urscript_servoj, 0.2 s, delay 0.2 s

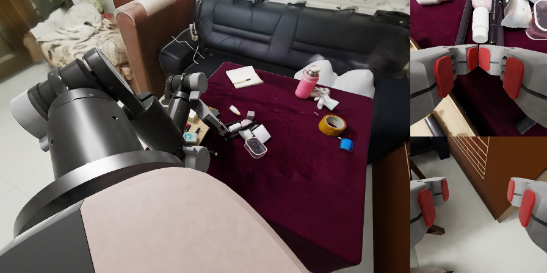R joints -108 91 -112 111 -28 -49 -154, 538 -418 41, 75 -1 -66, -1 -100 1, 106. L joints -107 -104 53 -107 -1 89 42, 454 543 25, 53 -4 -85, -9 -100 -1, 12. Torso joints 118. Base. Head 58 52. Camera 42 66 776, 33 52 -79, 85 -53 0
servoj([-1.8919, 1.5885, -1.9475, 1.9337, -0.4911, -0.8575, -2.6929]) # right
rq_move(0) # right
servoj([-1.8727, -1.8113, 0.9182, -1.8740, -0.0091, 1.5542, 0.7390]) # left
rq_move(227) # left
set_torso([0.118])
set_base([0.000, 0.000, 0.0000])
set_head([1.0122, 0.9054])

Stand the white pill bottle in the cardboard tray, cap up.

servoj([-1.8670, -1.8124, 0.9154, -1.8646, -0.0140, 1.5414, 0.7418]) # left
set_base([0.000, 0.000, -0.0001])
set_head([1.0111, 0.9056])
